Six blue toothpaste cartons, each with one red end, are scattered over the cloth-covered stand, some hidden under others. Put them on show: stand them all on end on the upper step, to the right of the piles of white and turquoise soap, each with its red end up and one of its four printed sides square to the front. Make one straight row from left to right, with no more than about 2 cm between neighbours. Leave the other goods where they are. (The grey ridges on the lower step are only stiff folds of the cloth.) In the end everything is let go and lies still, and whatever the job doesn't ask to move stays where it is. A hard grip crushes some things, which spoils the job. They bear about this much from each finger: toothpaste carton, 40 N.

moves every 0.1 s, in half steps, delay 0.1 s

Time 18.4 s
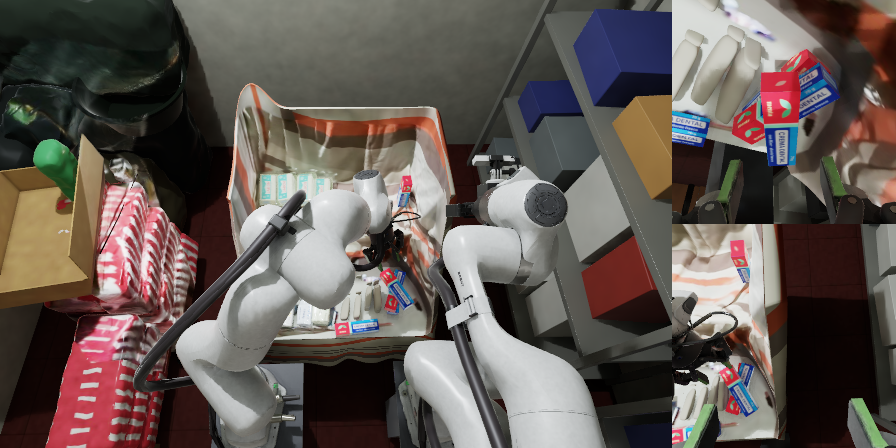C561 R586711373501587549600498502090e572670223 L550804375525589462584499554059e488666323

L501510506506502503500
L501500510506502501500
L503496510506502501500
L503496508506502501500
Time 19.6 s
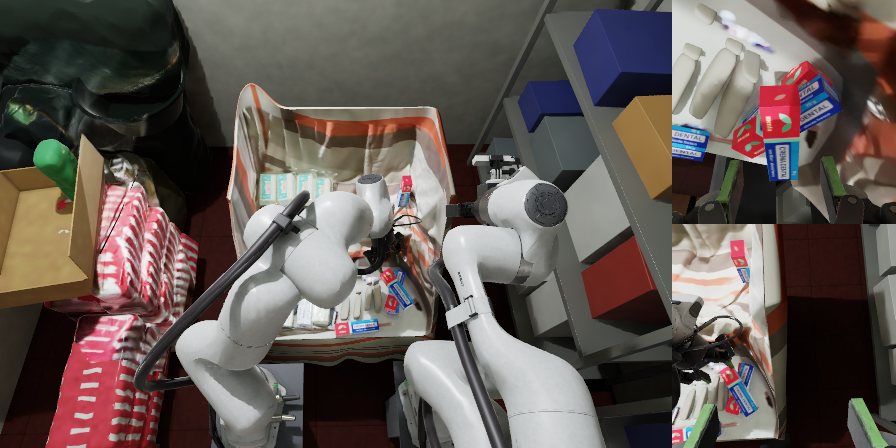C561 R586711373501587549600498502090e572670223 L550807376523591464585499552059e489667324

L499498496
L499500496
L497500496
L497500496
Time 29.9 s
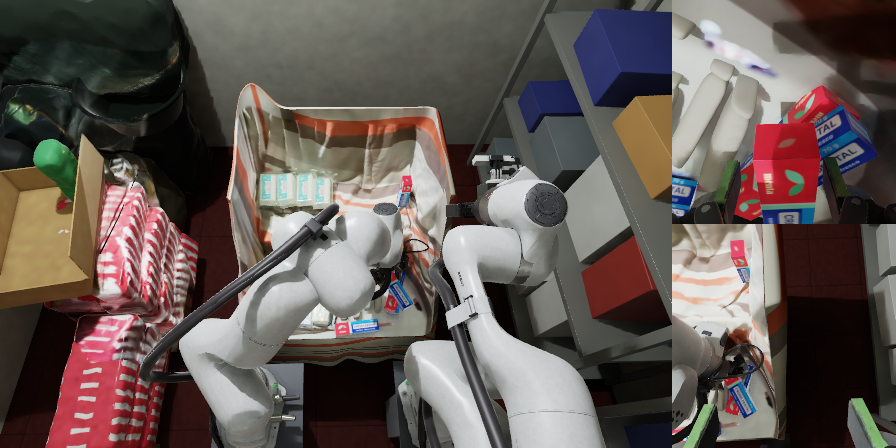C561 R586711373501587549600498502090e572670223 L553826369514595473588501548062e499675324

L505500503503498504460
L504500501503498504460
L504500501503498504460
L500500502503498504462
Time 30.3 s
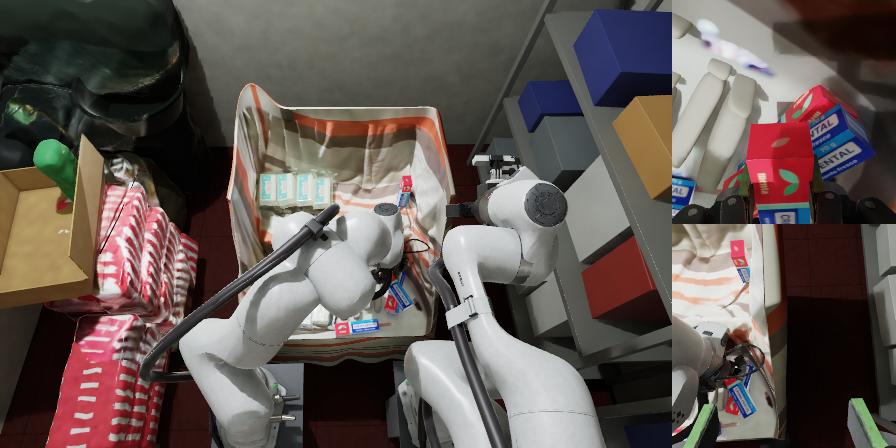C561 R586711373501587549600498502090e572670223 L554826369514596474588501548037e499675323

L498500502501500504464
L496500503501500504465
L496500503500500502465
L496500503
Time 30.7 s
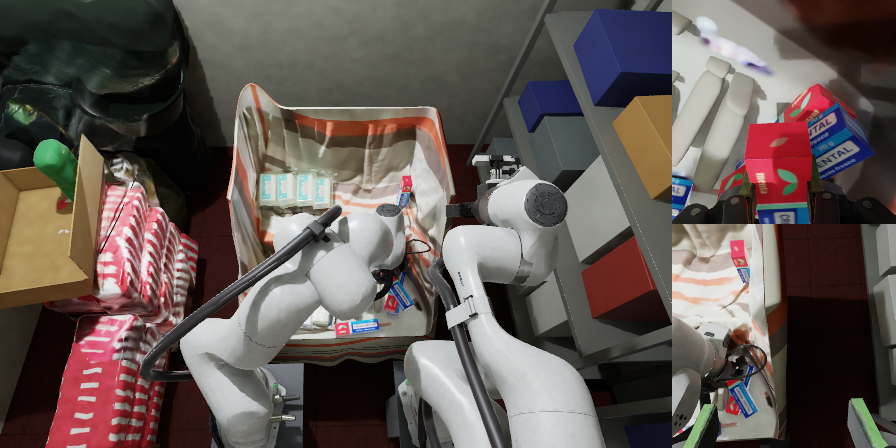C561 R586711373501587549600498502090e572670223 L554826369512596475587501548035e500675323

L496500503
hold
hold
hold
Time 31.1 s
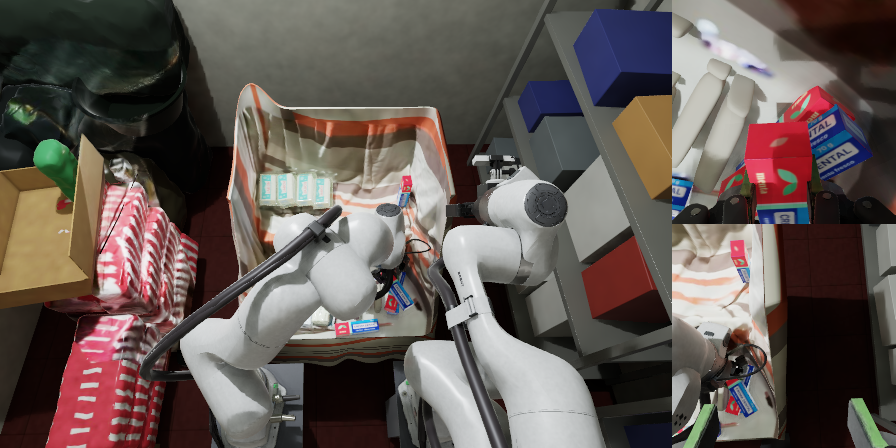C561 R586711373501587549600498502090e572670223 L554826370512596475587502548035e500675323

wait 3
L498496498
L498492500
L498482500
L496472503
L496456503
L496442503
L498426500
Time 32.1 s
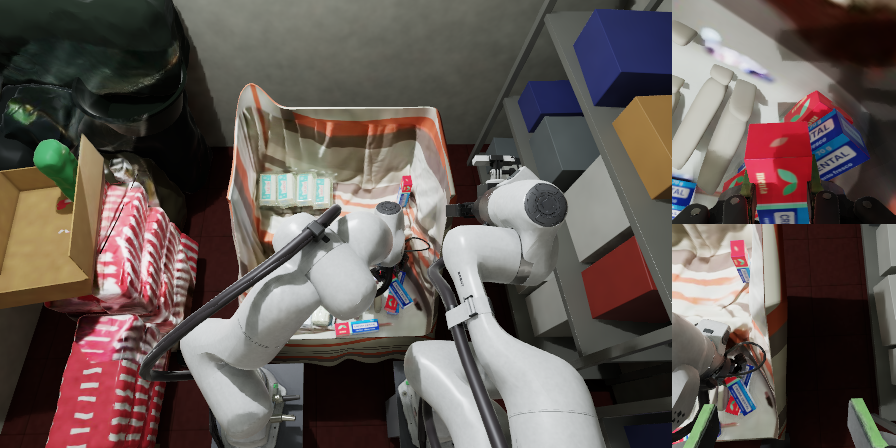C561 R586711373501587549600498502090e572670223 L553824371511596475588502548035e499675323

L499418496
L499422492
L496432488
L494448483
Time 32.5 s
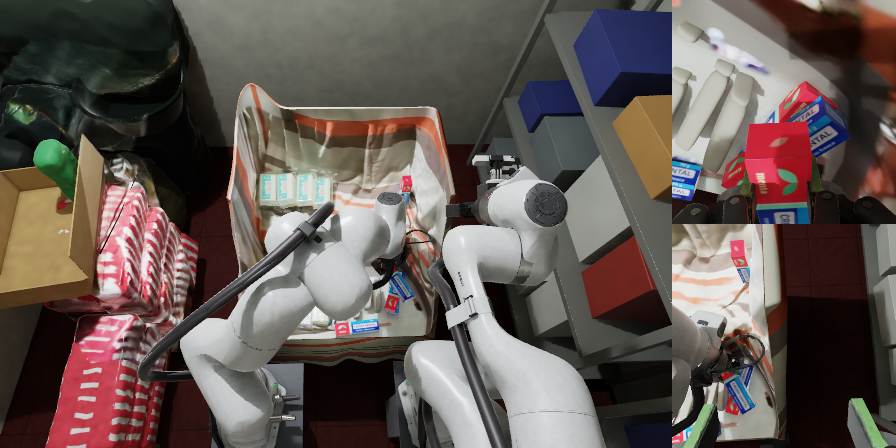C561 R586711373501587549600498502090e572670223 L553816374512596475588502548035e497671321

L491462481
L493472479
L493478479
L495480480
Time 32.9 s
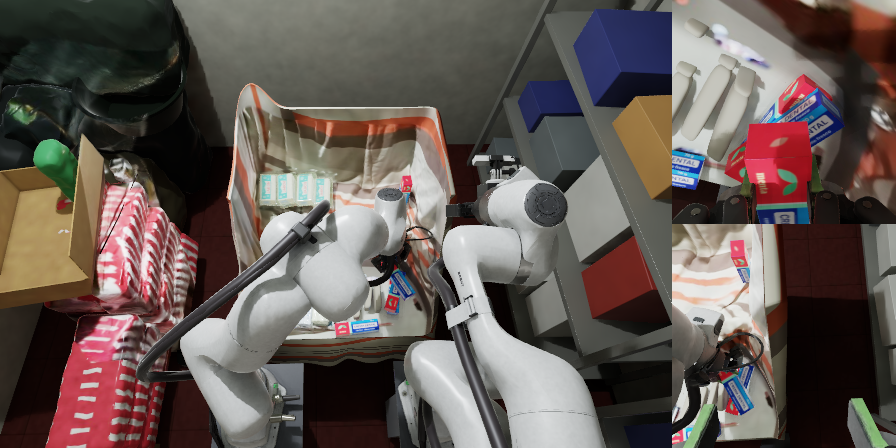C561 R586711373501587549600498502090e572670223 L553813374512596475588502548035e495669320

L495480480
L496480482
L496480484
L496484488
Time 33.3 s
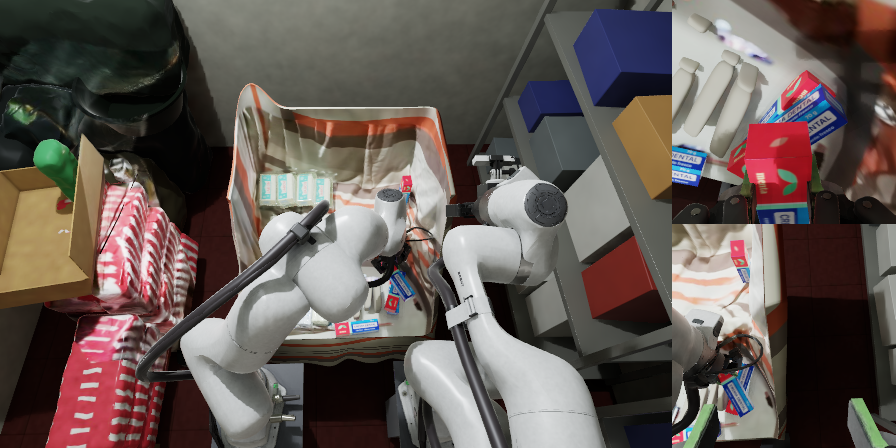C561 R586711373501587549600498502090e572670223 L553812373512596475588502548035e495668319

L497492492
hold
hold
L503504504
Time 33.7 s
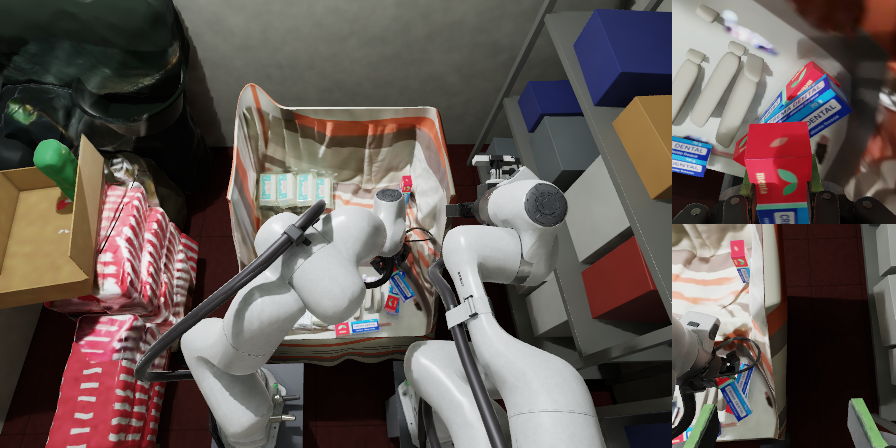C561 R586711373501587549600498502090e572670223 L552810371512596474588502548035e493666318

L505504503
L505504505
L505504505
L505504505
L505504505
L505504505
L505504505
L505504503
L503504504
L502504502
L502504502
hold
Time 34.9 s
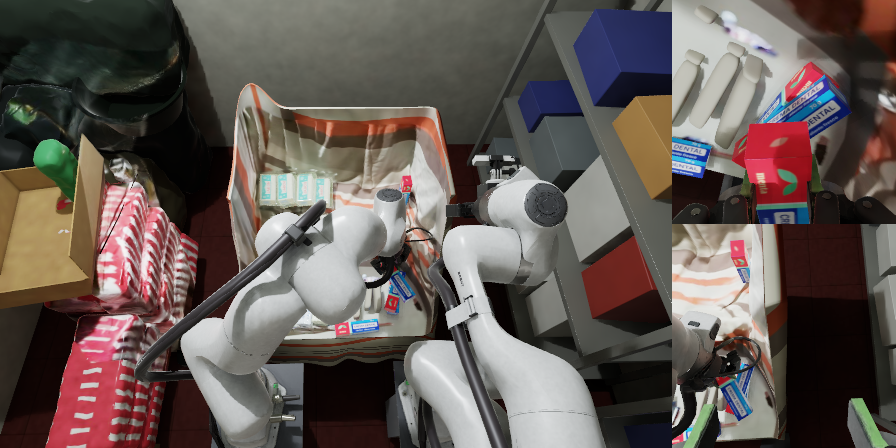C561 R586711373501587549600498502090e572670223 L552810371512596474588502548035e494666318

hold
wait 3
L500488502
L499476504
L496444515501508492490
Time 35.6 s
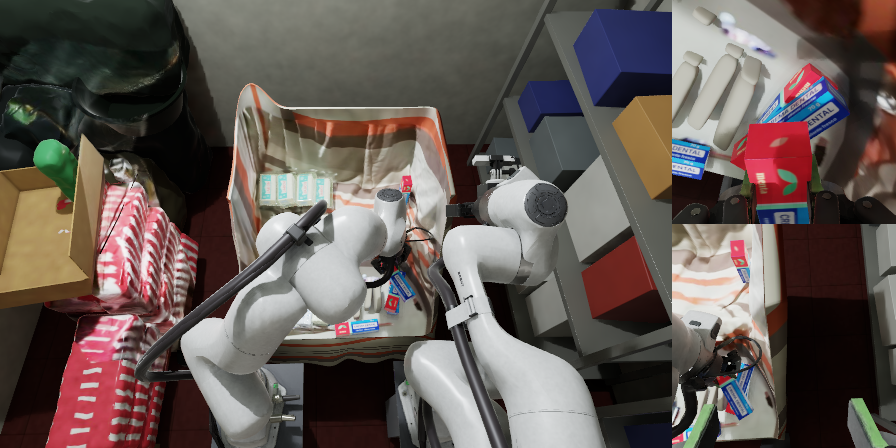C561 R586711373501587549600498502090e572670223 L553810372512596475588502548035e494666318

L493414523502518484490
L490382546508536469490
L483360567512550456490
L479364584518560445490
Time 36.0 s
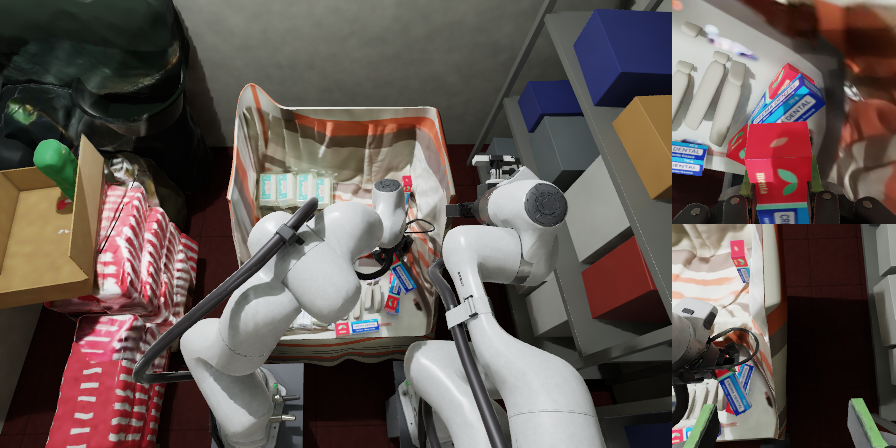C561 R586711373501587549600498502090e572670223 L554801378517596477591493540035e490663318

L480376588524566438490
L486400587530568437490
L492420586533570437490
L498438583540568438490
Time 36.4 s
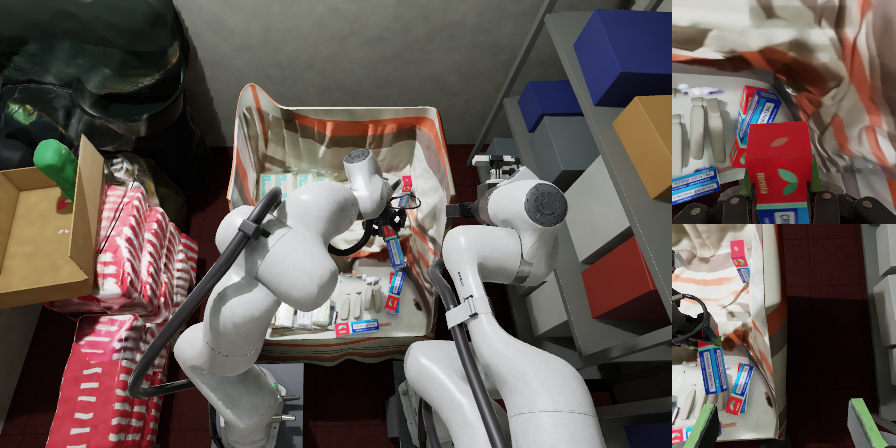C561 R586711373501587549600498502090e572670223 L550784394538591481593463509035e479658320

L502448583546568439490
L505460580552564440490
L509470578554562440490
L511480575560558441490
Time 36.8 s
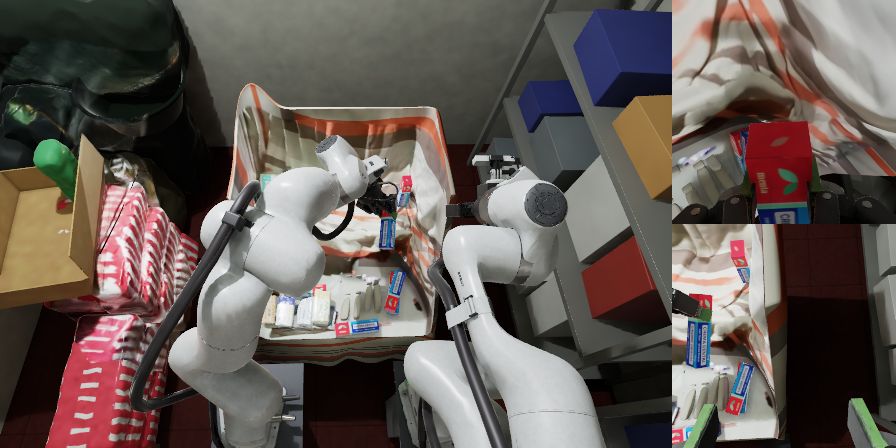C561 R586711373501587549600498502090e572670223 L549776406558580485574441469035e473659325

L512484573564556440490
L512490571569552442490
L514492569571548444490
L515496566577542445490
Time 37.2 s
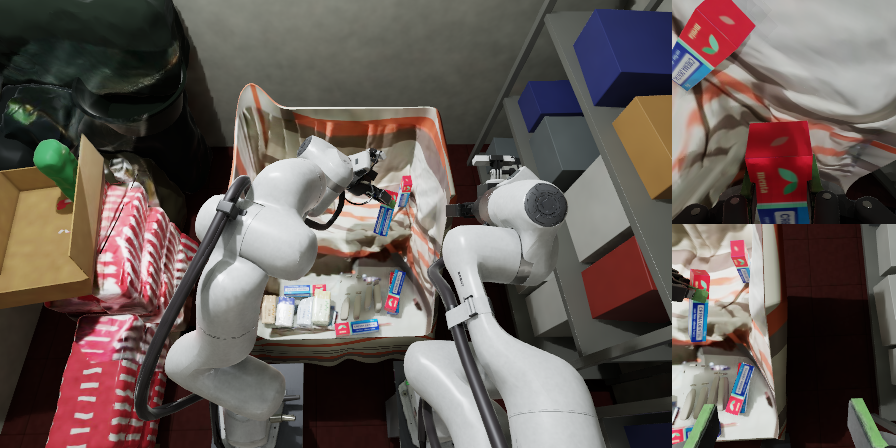C561 R586711373501587549600498502090e572670223 L550774417575565490544440433035e469663332

L517498566579538446490
L519502564582534448490e457560569
L519506564584530448490e457568571
L521510564582524450490
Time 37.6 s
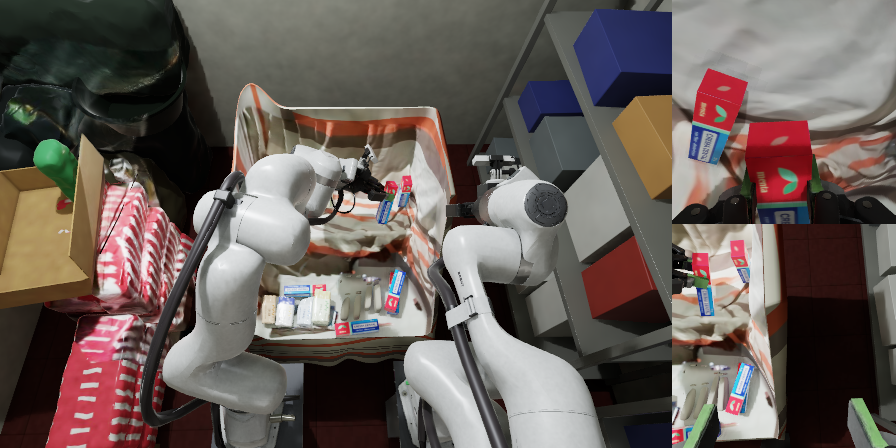C561 R586711373501587549600498502090e572670223 L552774425588547496515464408035e466670340

L521514566578518455490
L529526565556510468490
L537536563533504479490
L538534551516502486490
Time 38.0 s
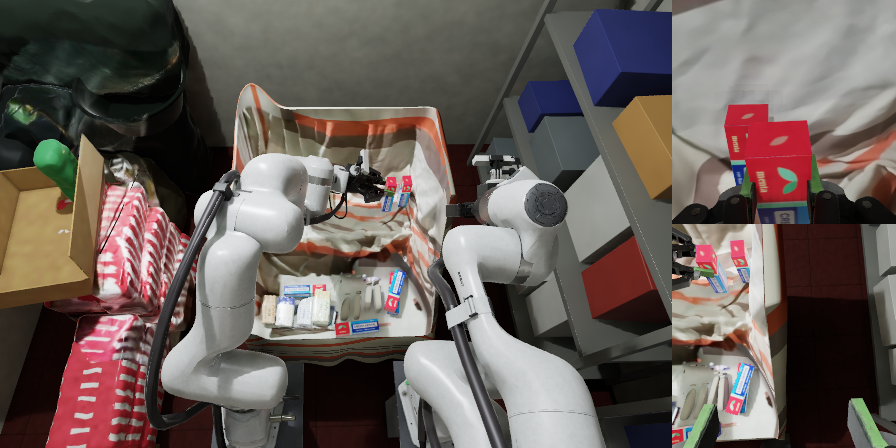C561 R586711373501587549600498502090e572670223 L554779433595531501502495400035e462679349

L534528538509500491490
L526518525507500493490
L518510516505500493490
L512502510503500495490
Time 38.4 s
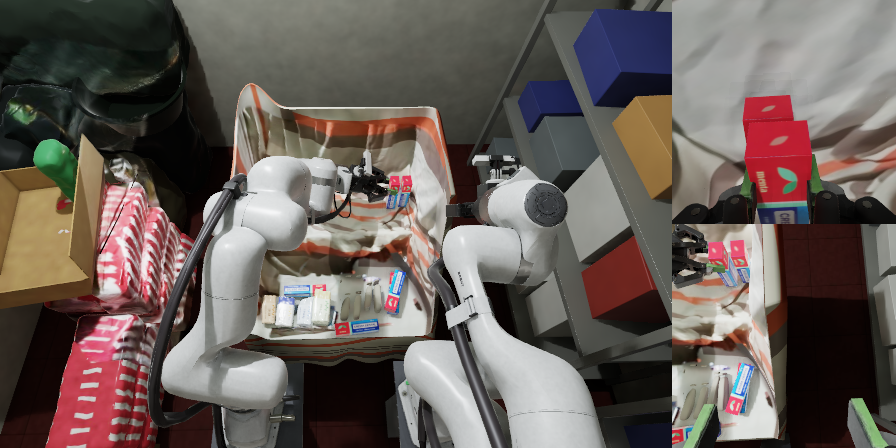C561 R586711373501587549600498502090e572670223 L558784438596528501501499400035e463687353

L507496509
L507494505
L505494503
L504494501
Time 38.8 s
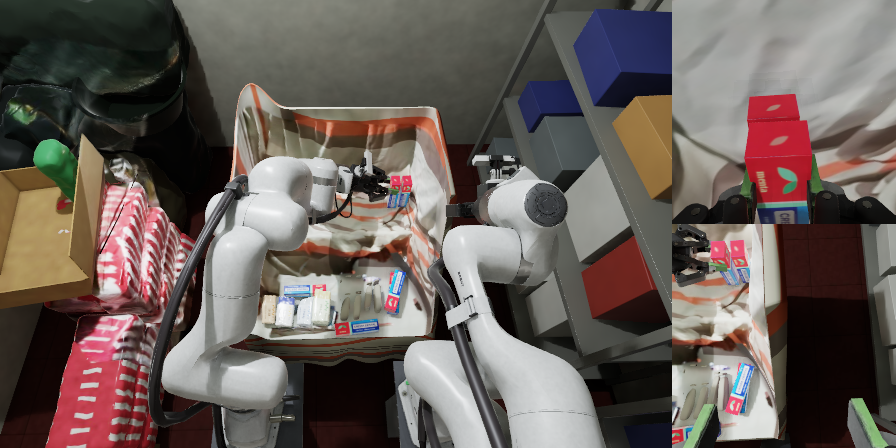C561 R586711373501587549600498502090e572670223 L558784439596527501501500400035e464689354

L504496501
L504496501
L504496501
hold
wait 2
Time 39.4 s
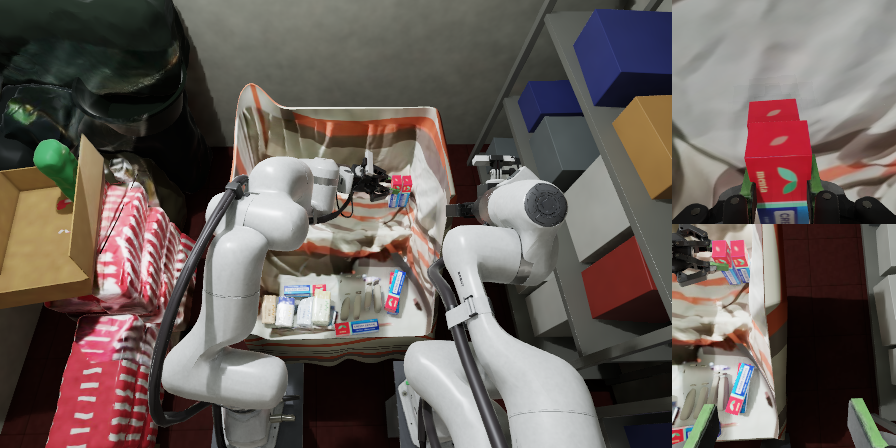C561 R586711373501587549600498502090e572670223 L559784439596526501501500400035e464689354

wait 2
L497504505
L495510507
L495512507
L497512505
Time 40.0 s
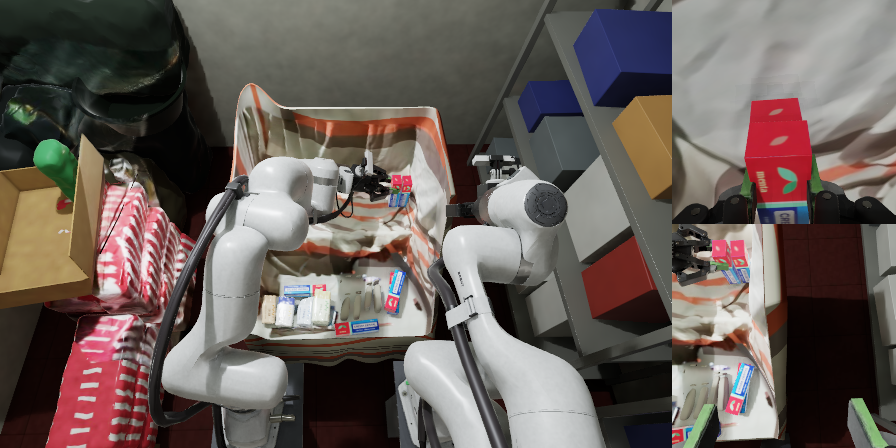C561 R586711373501587549600498502090e572670223 L559784439597526502502501400035e464690354

L498508502
L498504502
L498500500500500500524
L498500500500500500524
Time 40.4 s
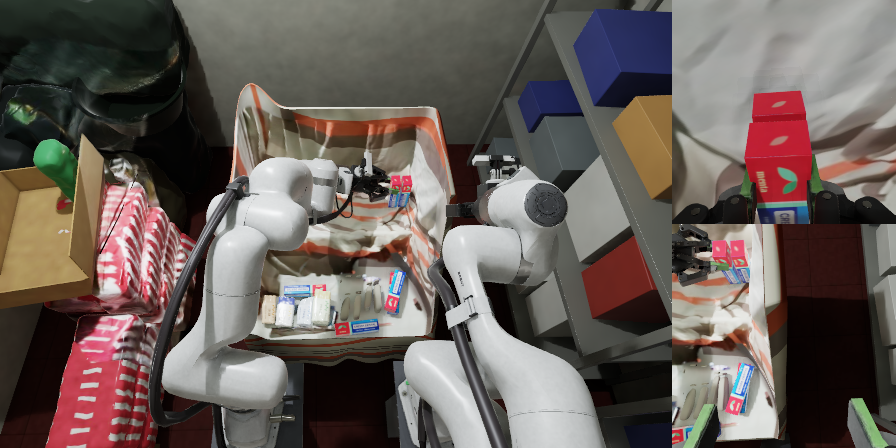C561 R586711373501587549600498502090e572670223 L559786440597526502502501400035e464691355

L498498500500500500524
L496496499500500500517
L494496499500500500507
L490494497
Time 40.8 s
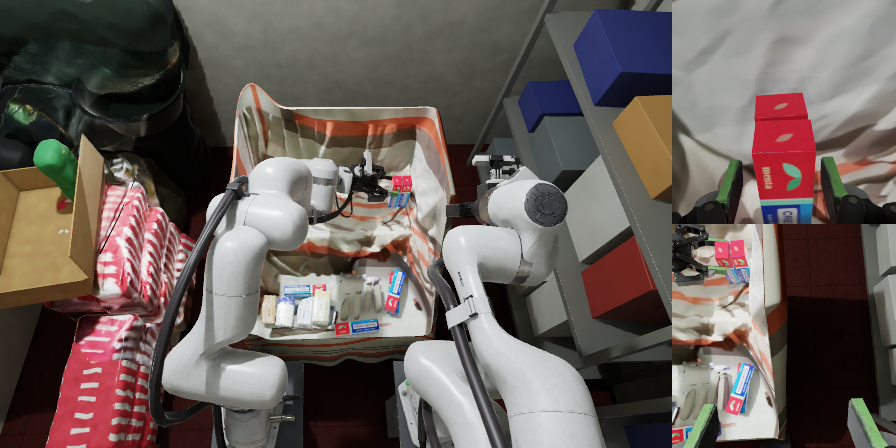C561 R586711373501587549600498502090e572670223 L559785440597525502502501400060e463691355

L475484495
L462472491
L443440468503502506500
L425410442506506511500
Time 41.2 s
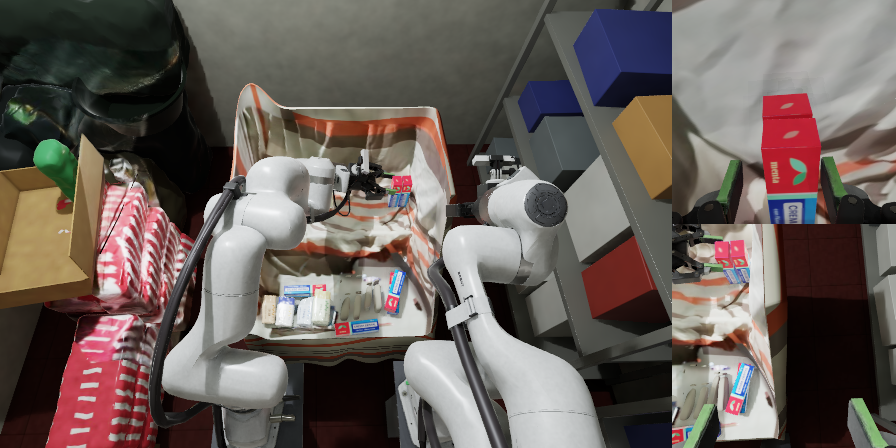C561 R586711373501587549600498502090e572670223 L556783442597524502502501400059e462689354

L428398401519522534506
L433398370530536556506
L451418353542550569500
L465440349549558574500
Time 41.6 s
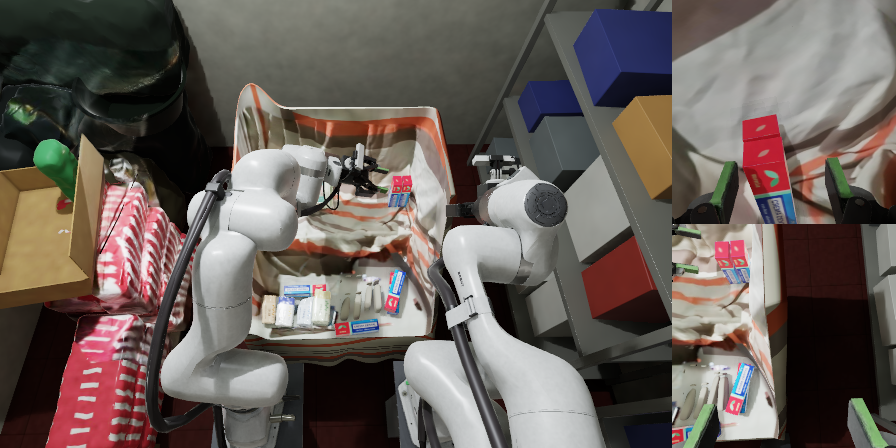C561 R586711373501587549600498502090e572670223 L549770433594535494489512401065e460676346

L478468356552564571500
L485490365554566567500
L488508372559570558500
L489520378562574552500
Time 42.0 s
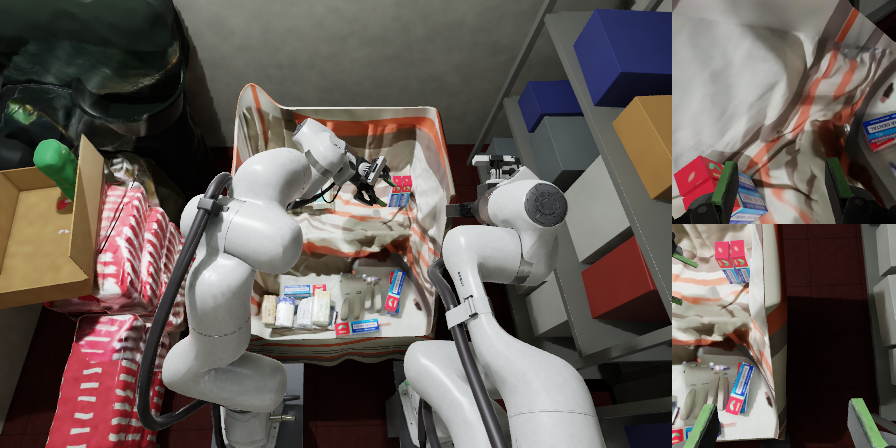C561 R586711373501587549600498502090e572670223 L549763413572565478450527418065e464661331

L489534378567576545500
L491540378569578543500
L494550374572576540500
L498556369572574538500
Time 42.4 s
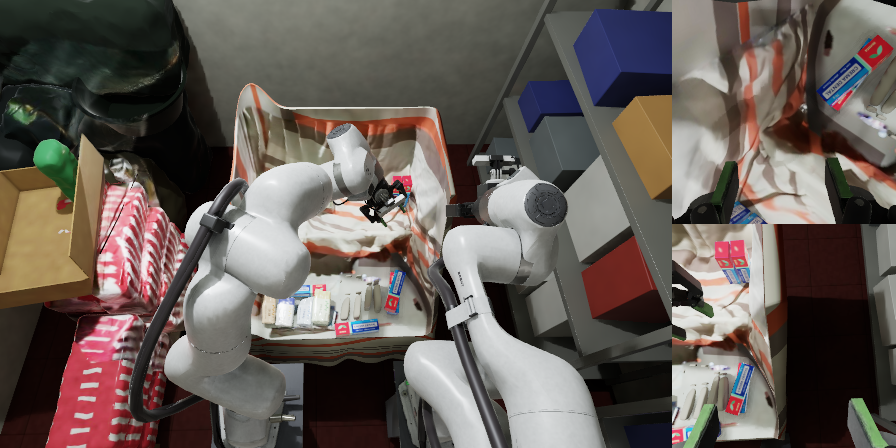C561 R586711373501587549600498502090e572670223 L551768396546586478417533454065e468655320

L499566365572570536500
L497572363570566537500
L495574376563556533500
L496572387557546530500
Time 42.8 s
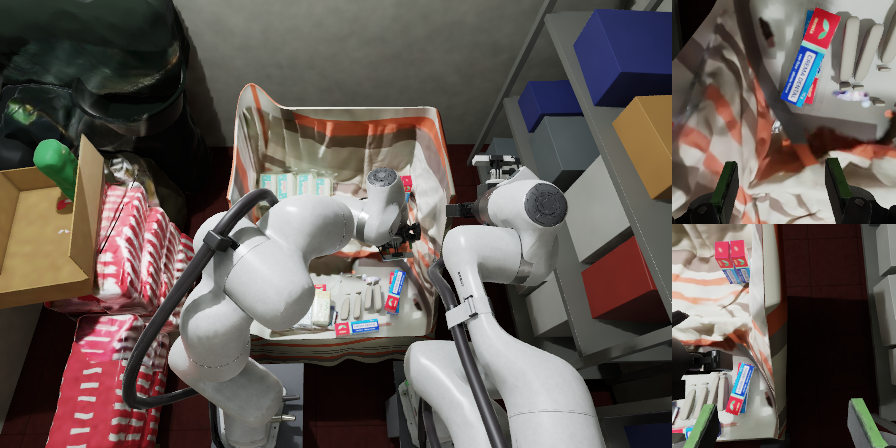C561 R586711373501587549600498502090e572670223 L555780377523597496403523498065e473651310

L499568405548536528500
L503568419544530526500
L508580430540526525500
L515596437536524525500e579538499
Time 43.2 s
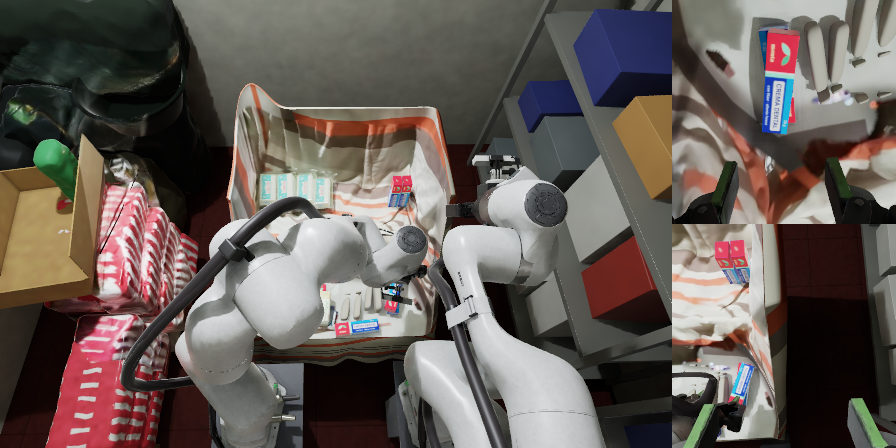C561 R586711373501587549600498502090e572670223 L555792362507598517402503522065e478652306

L518604455529520520500e586548508
L519604475523516517500
L516580500516508510500
L514558512511504507500
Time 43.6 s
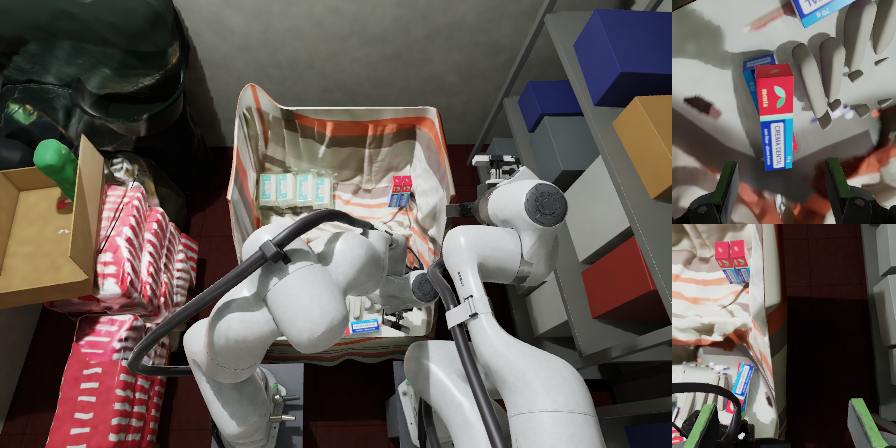C561 R586711373501587549600498502090e572670223 L555807354498595530406488531065e489657306

L512530514506502501500
L512510510
L511498507
L510492501506502497500
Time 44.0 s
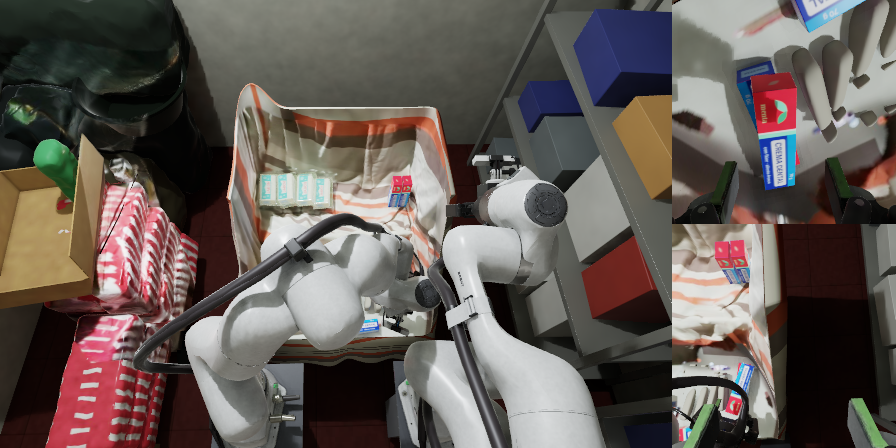C561 R586711373501587549600498502090e572670223 L556813355495595531406485532065e495662308

L510492499
L508494497
L505496495
L502496498
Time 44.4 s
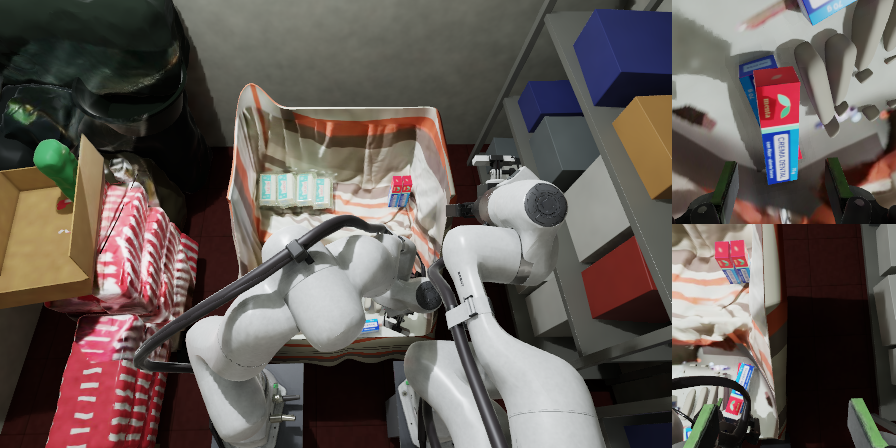C561 R586711373501587549600498502090e572670223 L557813356496594533407484532065e495662308

hold
hold
hold
hold
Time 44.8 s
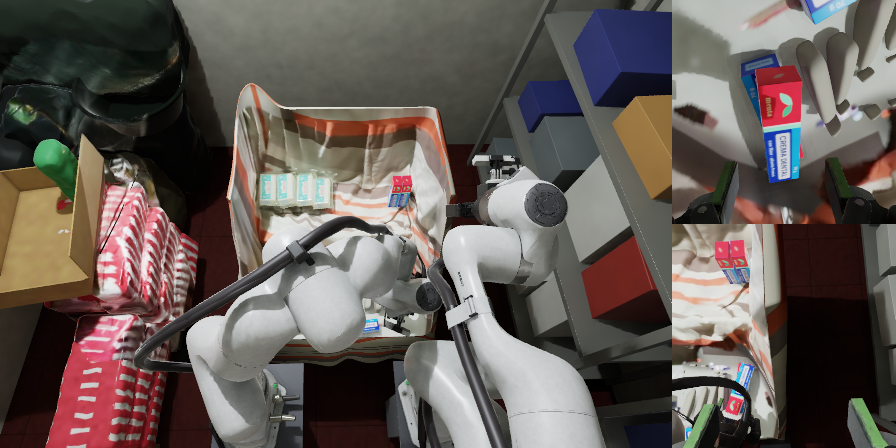C561 R586711373501587549600498502090e572670223 L557813356496594534406485532065e495662307

hold
L497498496
L497498496
L497498496
L497498496
L497498496
L497500496
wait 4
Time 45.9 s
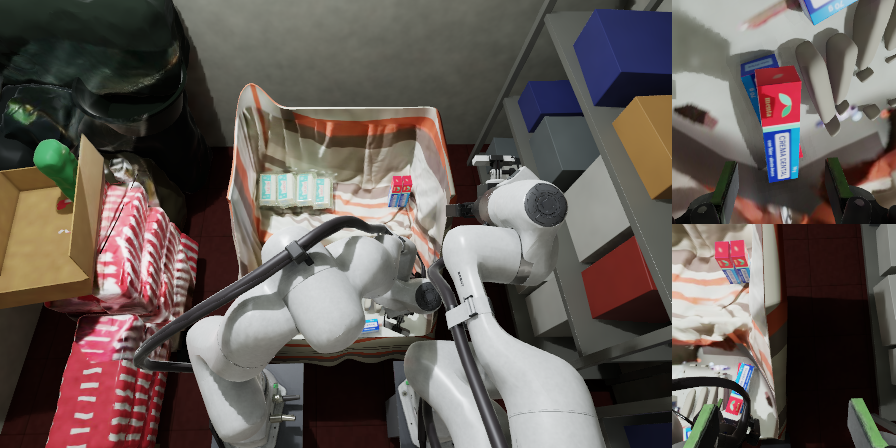C561 R586711373501587549600498502090e572670223 L557812355496594534406485532065e495662307

hold
L501510504498500498506
L499522508497500496506
L497548519497500490505
L494572529496500484500
L495582533496500486500
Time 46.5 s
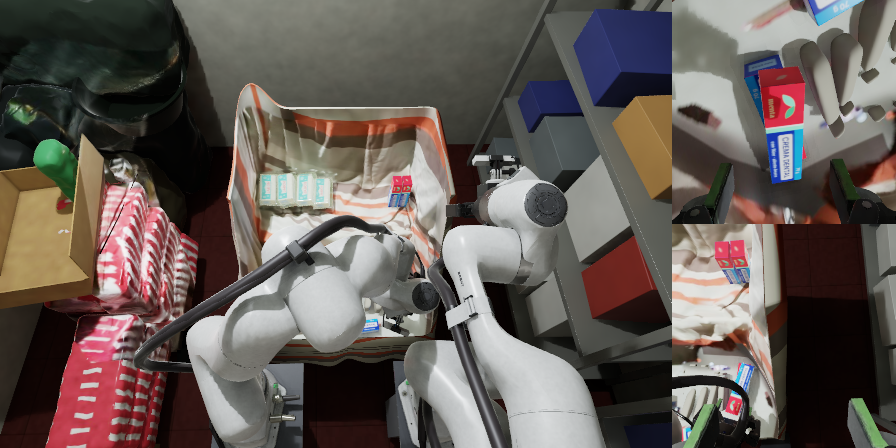C561 R586711373501587549600498502090e572670223 L557814356500594533406488533071e496663308

L496584529497498492500
L508572525
L518562526
L522556525
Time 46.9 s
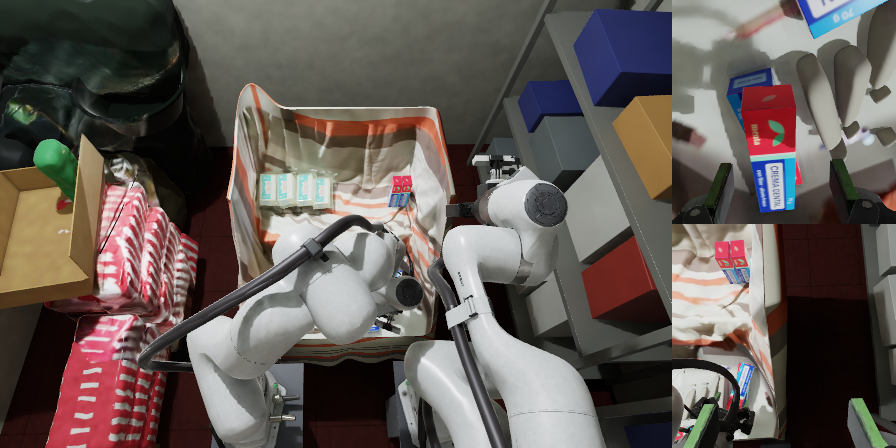C561 R586711373501587549600498502090e572670223 L554823358504595530406493532071e500668311

L520554527
L518548526
L516542524
L513534522
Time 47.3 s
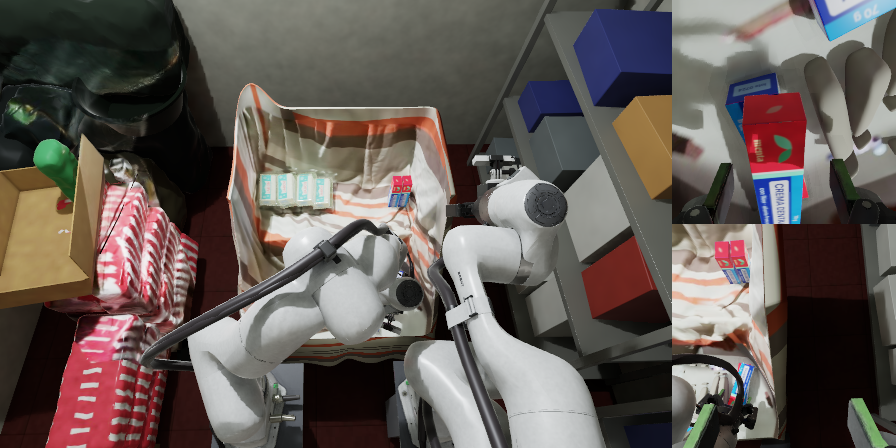C561 R586711373501587549600498502090e572670223 L555828360504595530405494532071e504672312

L513528520
L510522517
L510518515
L510518515502502500460
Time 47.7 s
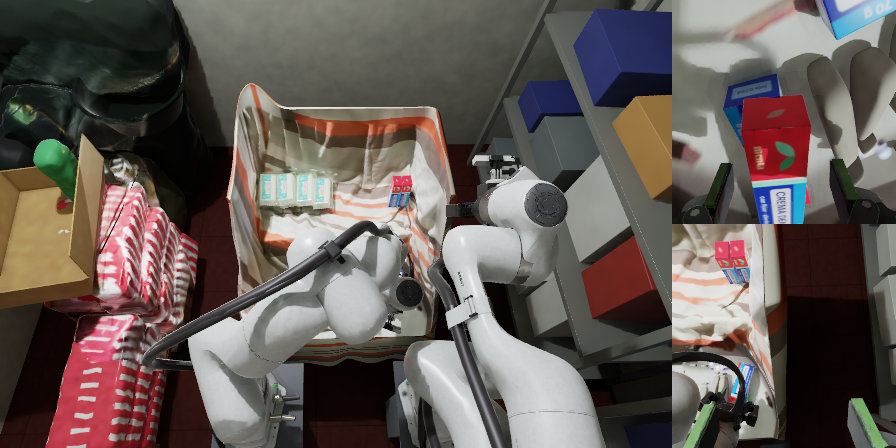C561 R586711373501587549600498502090e572670223 L555830360504595531405494532071e505674313

L510518515502502500460
L508516515502502500460
L508516511500500500460
L505512507500500500460
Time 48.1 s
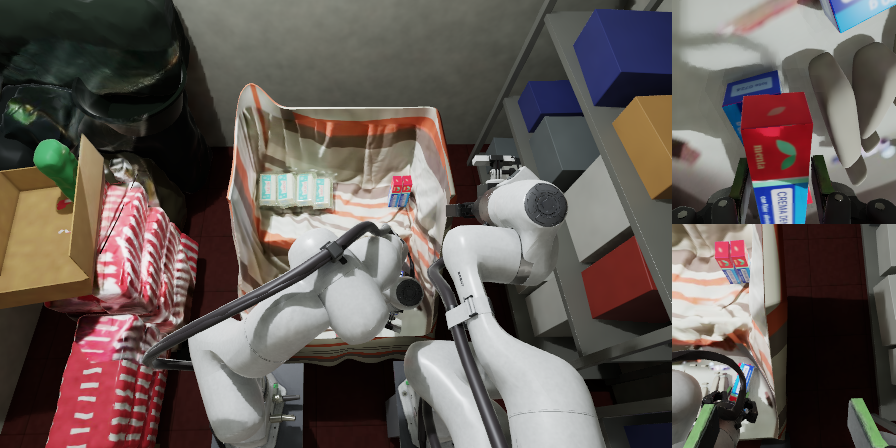C561 R586711373501587549600498502090e572670223 L556831361504595531406494533042e506675313

L505508503500500500464
L502498502500500500464
L502490500500500500464
L501468496
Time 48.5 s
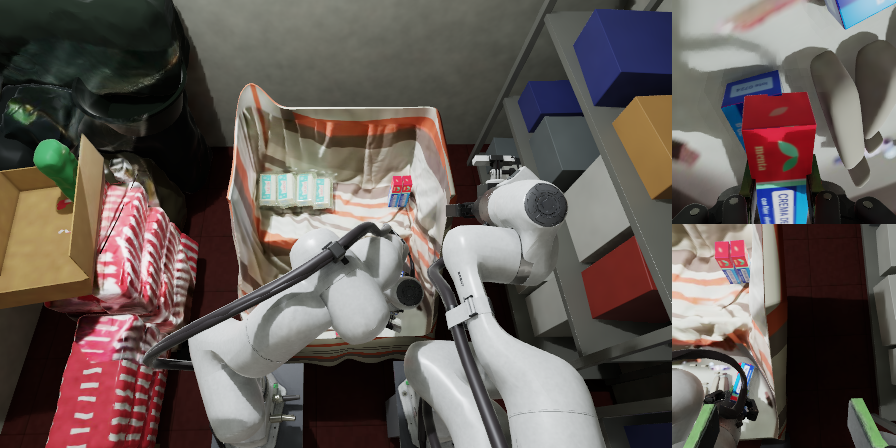C561 R586711373501587549600498502090e572670223 L556831362504595531406494533036e506676313

L501448492
L498428488
L494412487
L482414486
L474422486
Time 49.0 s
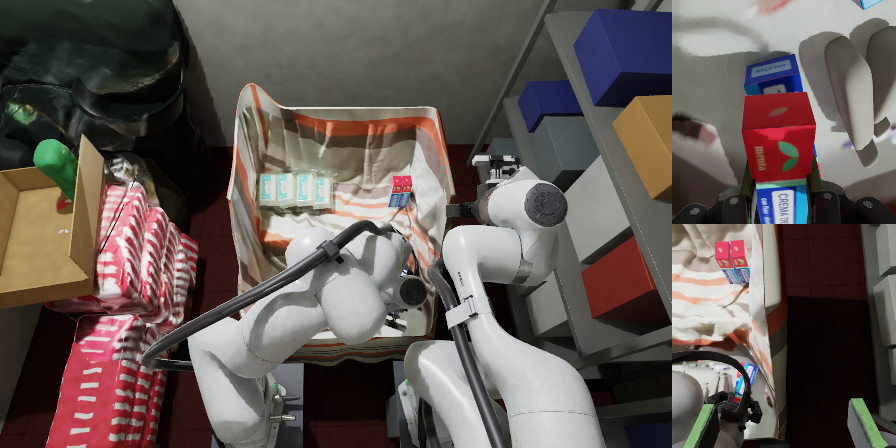C561 R586711373501587549600498502090e572670223 L560826361506595532406495533036e504673313

L470438486499500506490
L468454486497500506490
L470466486497500506490
L472474488497500506490
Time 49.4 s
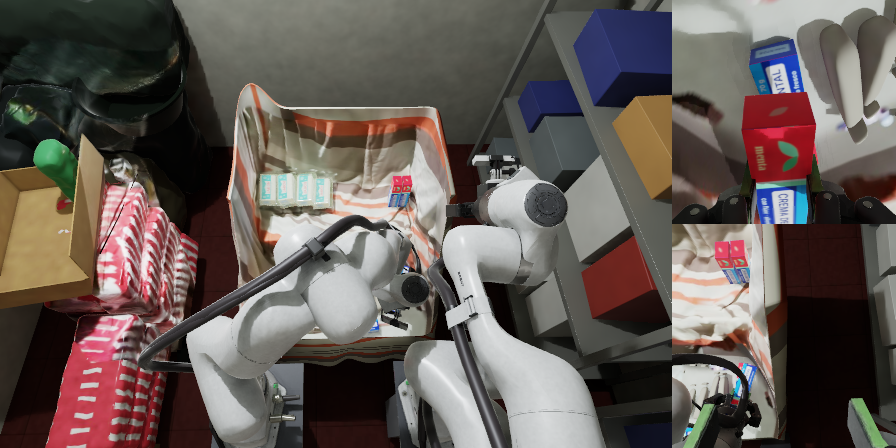C561 R586711373501587549600498502090e572670223 L560820361507594532405496532036e500668312

L474476489497502506490
L474476489499502506490
L477476491499502506490
L479476493
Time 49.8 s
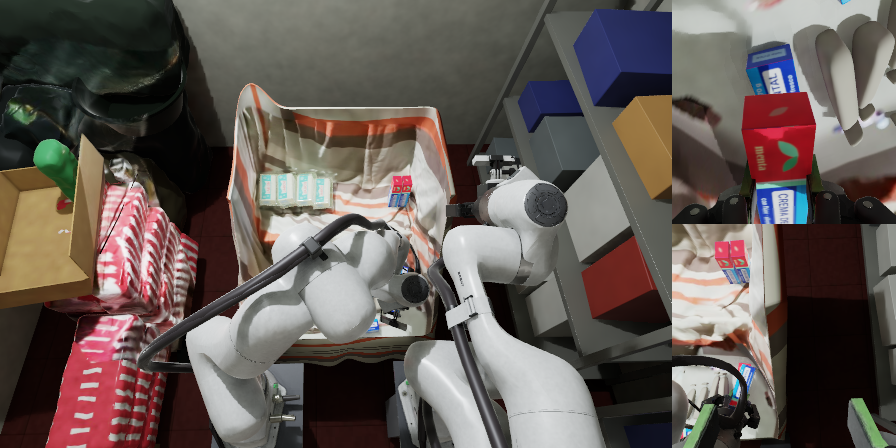C561 R586711373501587549600498502090e572670223 L558819360505595532405495532036e499667312

L487478496
L494486499
L498494500
hold
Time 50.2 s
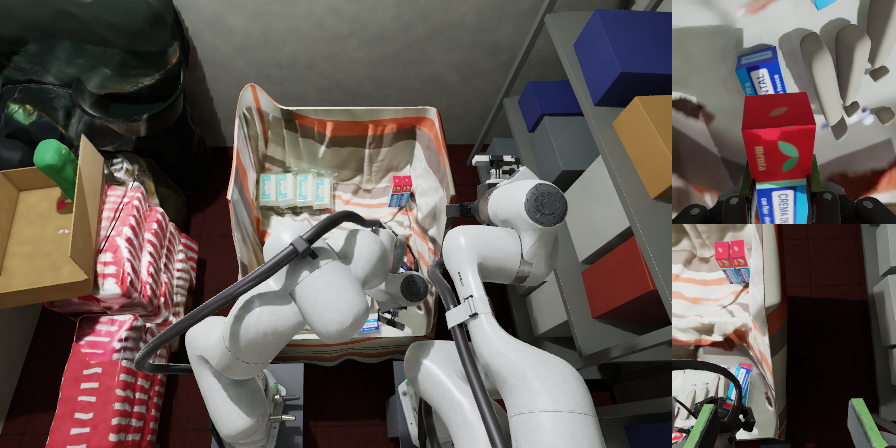C561 R586711373501587549600498502090e572670223 L556816360504595531406493533036e496664311

L504506499
L504508501
L504506501
L504506501
L504506501
L504506501
L504506501
L504506501
L506504503
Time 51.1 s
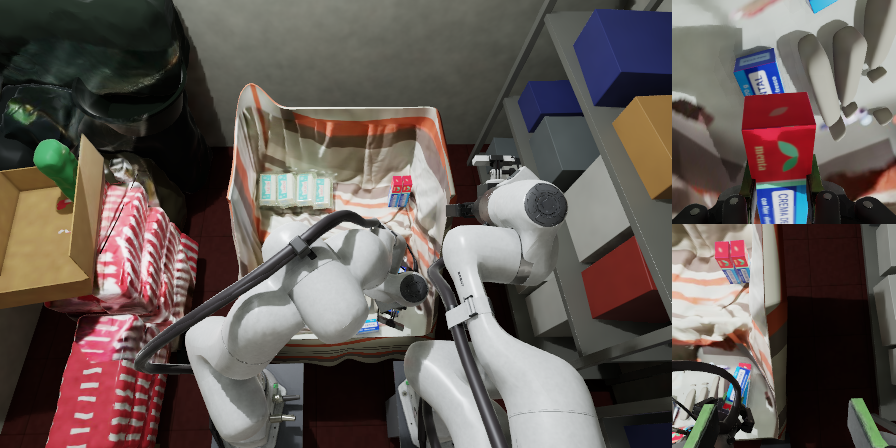C561 R586711373501587549600498502090e572670223 L556816359504595531406493533036e496664311

L506502503
L506502503
L504500501
hold
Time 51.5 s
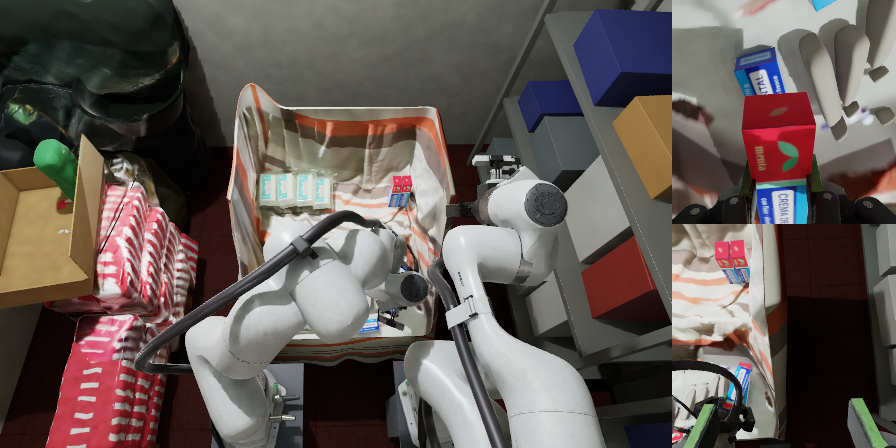C561 R586711373501587549600498502090e572670223 L556817360504595531406493533036e496664311

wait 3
L498488502
L499476506
L493444519495496497490
L488412532493496493490
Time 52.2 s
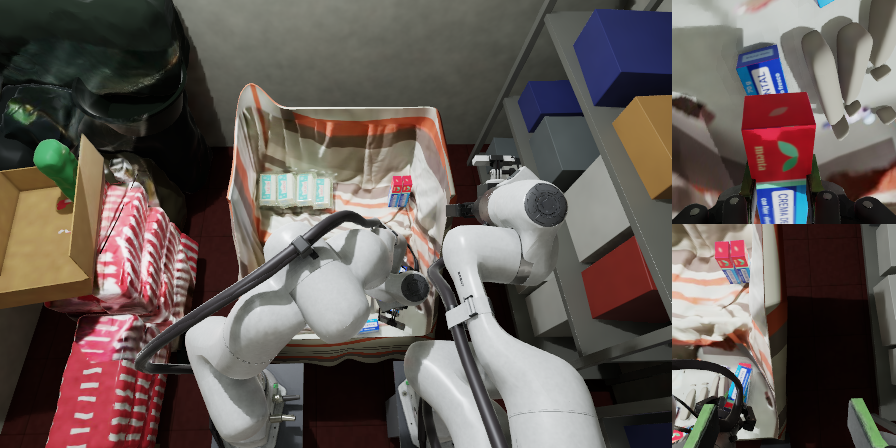C561 R586711373501587549600498502090e572670223 L557816360504595531405494532036e495664311

L473380554486492488490
L457360569482490484490
L442364577475488481490
L436376576473486482490
